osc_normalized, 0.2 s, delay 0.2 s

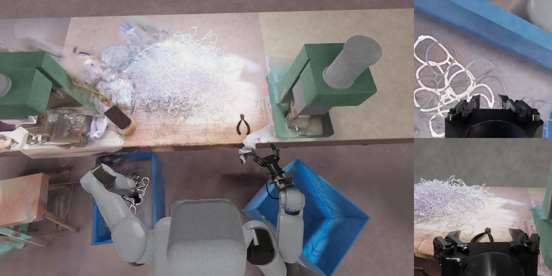R 415 -310 144, 92 29 -25, 29 -96 -2, 88. L 221 431 -414, -17 3 -98, -87 -47 14, 32. Camera 79 -38 1154, 35 -1 -94, -3 -100 0

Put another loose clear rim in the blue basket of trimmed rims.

[0.000, 0.000, 0.000, 0.000, 0.000, 0.000, -1.00, 0.020, -0.025, 0.071, 0.000, 0.001, 0.000, -0.14]
